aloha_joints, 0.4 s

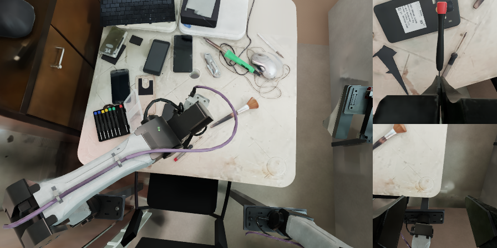R joints -10 85 110 -87 -5 -10, 274 -350 321, 48 0 -88, 3 -100 1, 87. L joints -51 103 83 -50 -9 -24, 249 21 116, 33 -16 -93, -43 -90 0, 1. Camera 157 -6 766, 20 2 -98, 7 -100 -1
[-0.892, 1.801, 1.441, -0.869, -0.154, -0.422, 0.01, -0.176, 1.483, 1.922, -1.518, -0.084, -0.181, 1.00]

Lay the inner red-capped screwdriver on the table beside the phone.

[-0.978, 1.996, 1.603, -0.816, -0.114, -0.301, 0.00, -0.176, 1.483, 1.922, -1.518, -0.084, -0.181, 1.00]
